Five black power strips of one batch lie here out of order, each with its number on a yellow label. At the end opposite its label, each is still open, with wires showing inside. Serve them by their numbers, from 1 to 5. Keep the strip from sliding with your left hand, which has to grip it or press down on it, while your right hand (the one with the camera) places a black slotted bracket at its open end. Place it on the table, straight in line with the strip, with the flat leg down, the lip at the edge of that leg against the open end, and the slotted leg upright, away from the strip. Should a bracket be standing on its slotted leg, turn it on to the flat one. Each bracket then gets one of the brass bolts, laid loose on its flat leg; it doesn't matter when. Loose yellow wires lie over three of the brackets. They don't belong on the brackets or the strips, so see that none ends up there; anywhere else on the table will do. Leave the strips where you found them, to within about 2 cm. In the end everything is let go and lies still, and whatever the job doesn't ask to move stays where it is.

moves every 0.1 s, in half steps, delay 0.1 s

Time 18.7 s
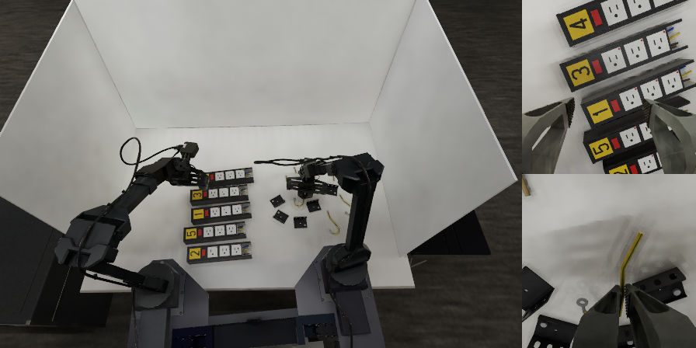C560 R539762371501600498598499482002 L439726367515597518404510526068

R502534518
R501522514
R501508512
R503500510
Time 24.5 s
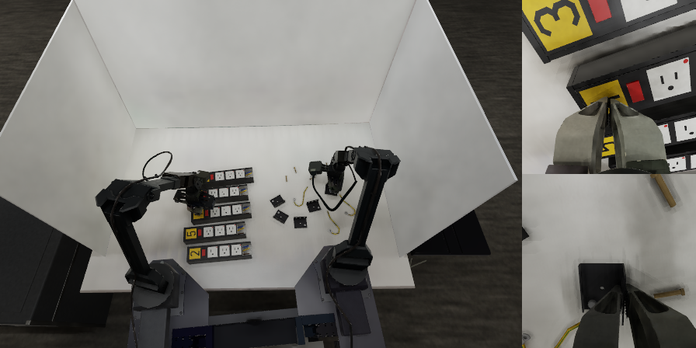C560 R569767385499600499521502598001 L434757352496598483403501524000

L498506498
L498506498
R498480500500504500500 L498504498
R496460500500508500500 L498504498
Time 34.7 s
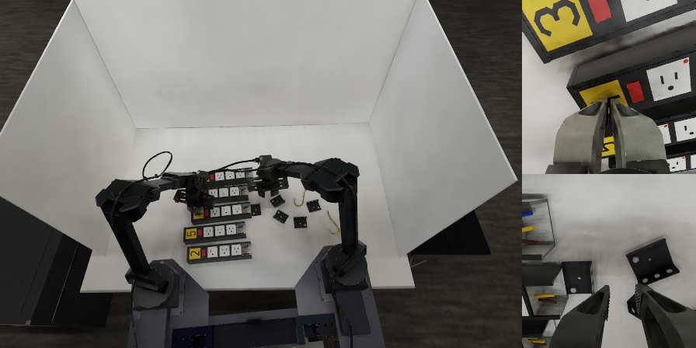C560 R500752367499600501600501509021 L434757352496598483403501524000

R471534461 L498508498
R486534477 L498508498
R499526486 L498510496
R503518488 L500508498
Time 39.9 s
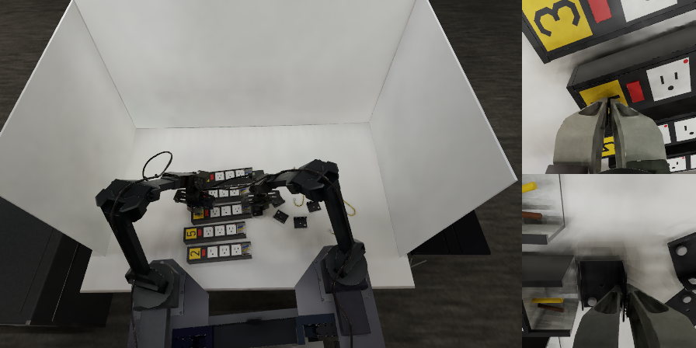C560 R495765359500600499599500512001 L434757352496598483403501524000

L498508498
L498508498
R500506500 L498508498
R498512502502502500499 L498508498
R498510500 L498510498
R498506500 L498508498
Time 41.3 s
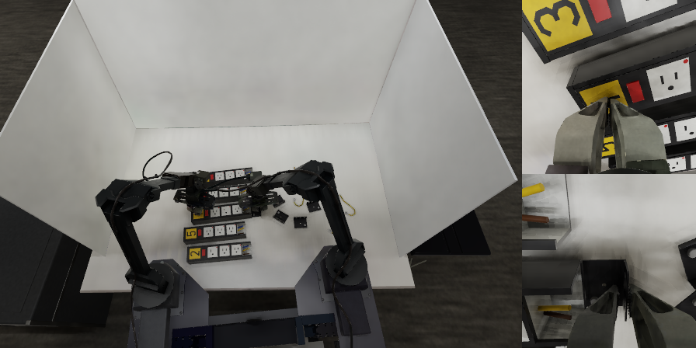C560 R493766359501600500599499511009 L434757352496598483403501524000

R498476500500496500509 L498508498
R504456504500492500500 L498508498
R535432535500480502500 L498508498
R564418566502470502500 L498508498
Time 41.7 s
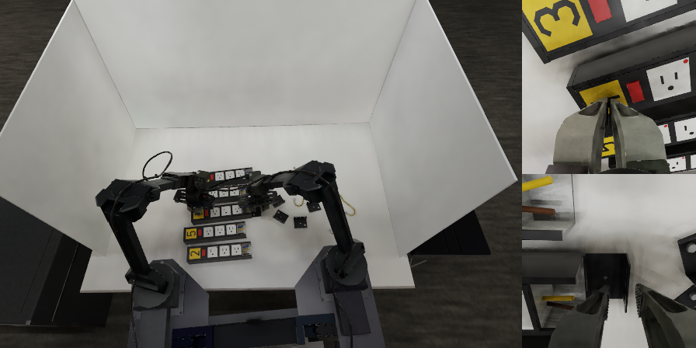C560 R493763359502600499599498516021 L434757352496598483403501524000

R603436598502470502500 L498510496
R622458612502470502500 L498508498
R628476616502468502500 L498508498
R626482618504466502500 L500508498
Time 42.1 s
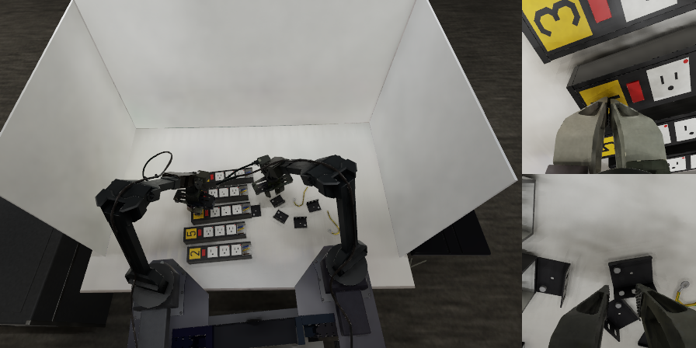C560 R510755373501600498593500538021 L434757352496598483403501524000

R624488614502466502500 L498508498
R624494610502468500500 L498508498
R612500597500472500500 L498508498
R601502586500474500500 L498508498
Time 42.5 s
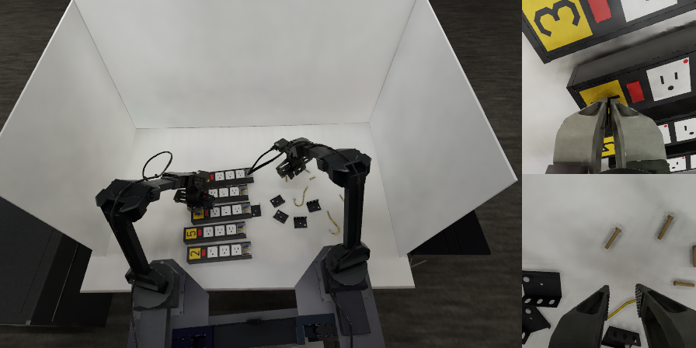C560 R528753391500600499583501556021 L434757352496598483403501524000

R578512568500480502500 L498508498
R564524550500484502500 L498508498
R537524532500490502500 L498508498
R518520518500494500500 L498508498
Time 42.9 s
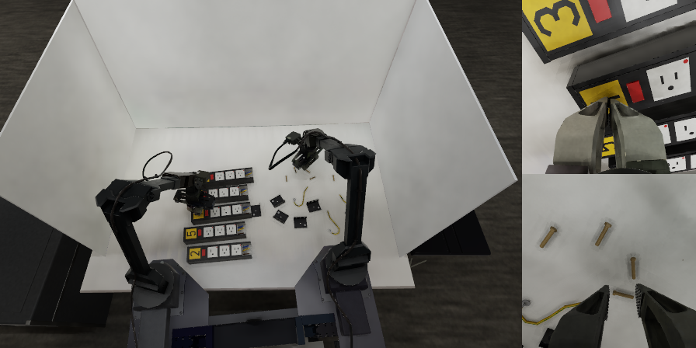C560 R543757404500600498573501569021 L434757352496598483403501524000

R507510511 L498508498
R505502507 L498508498
R505498507 L498508498
R504496504 L498508498
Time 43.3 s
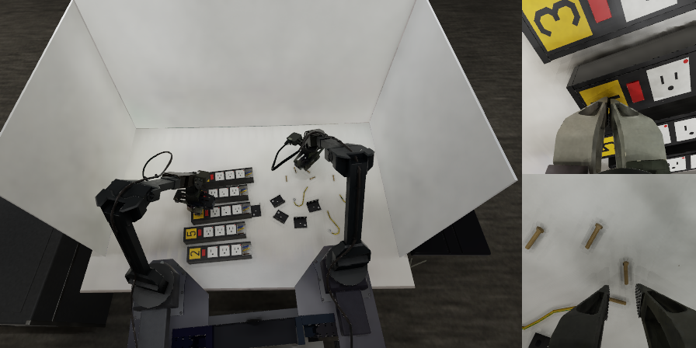C560 R544759405500600498572502570021 L434757352496598483403501524000

R506496505 L498508498
R504496504 L498508498
R504496504 L498508498
R504496504 L498510496
R504496502 L500508498
L498508498
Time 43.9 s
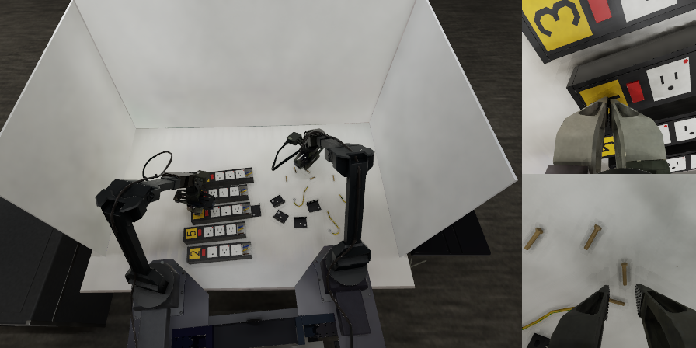C560 R545759405500600498571501570021 L434757352496598483403501524000

L498508498
L498508498
L500508498
R504514502502490500500 L498508498
R510530503502484500500 L498508498
R508546499500486500500 L498508498
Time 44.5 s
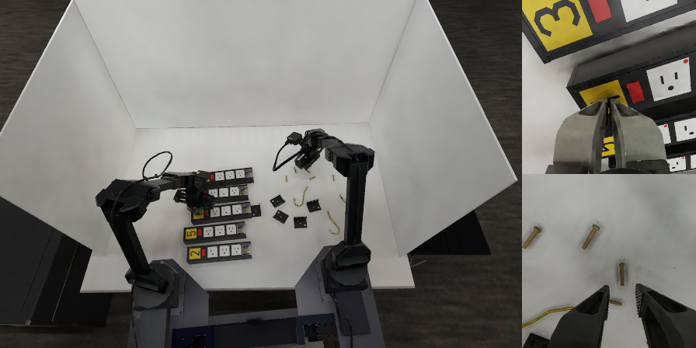C560 R545759406499600500569501573021 L434757352496598483403501524000

R505558494498492500500 L498510496
R501550492 L498510496
R501538492 L498508498
R501522494 L498510496
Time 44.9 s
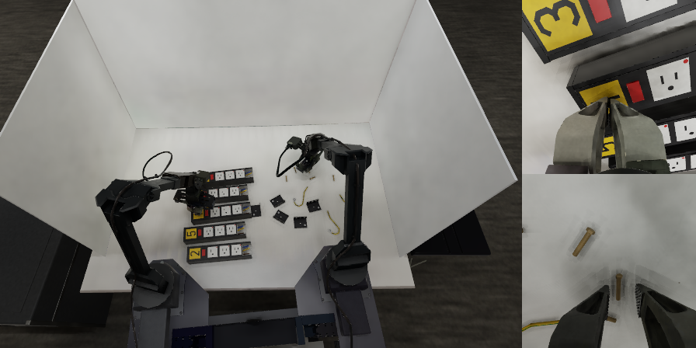C560 R546766406499600500565501576021 L434757352496598483403501524000

R500514496 L498508498
R501512494 L500508498
R502510496 L498508498
R500510496 L498510496
R500510496 L498508498
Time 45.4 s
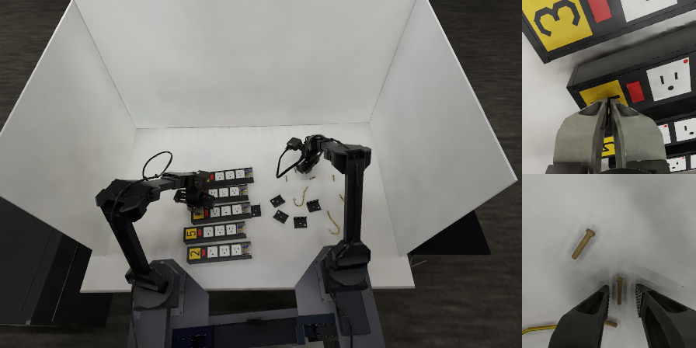C560 R546768406499600500565501576021 L434757352496598483403501524000

R500506496498500500479 L498508498
R500506496498500500479 L500508498
R500504496498500500491 L500508498
R498504496 L498508498
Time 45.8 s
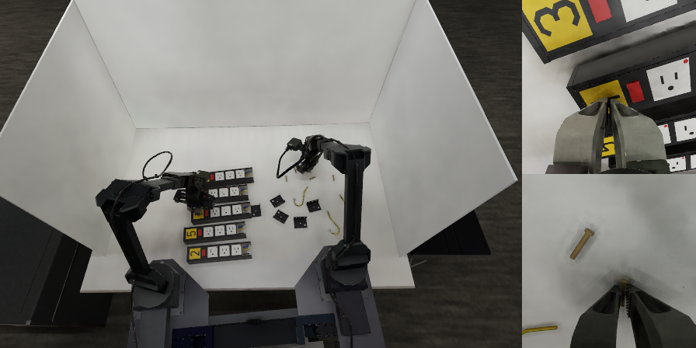C560 R546768406499600500565501576003 L434757352496598483403501524000

R498504496 L498508498
R500504496 L498508498
R496480496500504502497 L498508498
R495458493500508502497 L498508498
R463430470499520506497 L498508498
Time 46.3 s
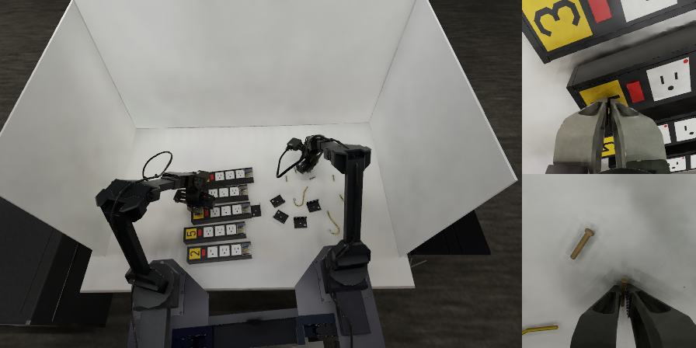C560 R546768406499600499566502575003 L434757352496598483403501524000

R433408448499530508497 L498508498
R397420422499534510497 L498510496
R374442404499534510497 L498508498
R367468395497534510497 L498508498
